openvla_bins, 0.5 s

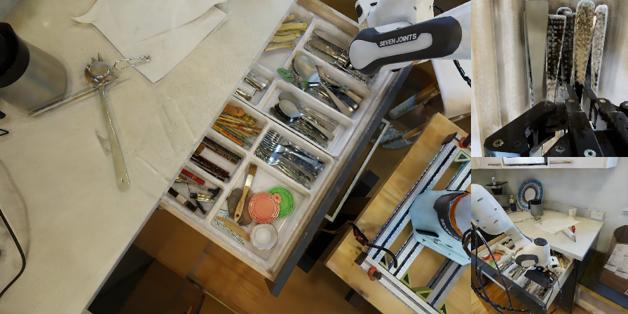R 354 -295 942, -3 15 99, -51 85 -14, 12. Camera 749, 1 -16 -99

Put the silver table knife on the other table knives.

128 128 128 128 128 128 1
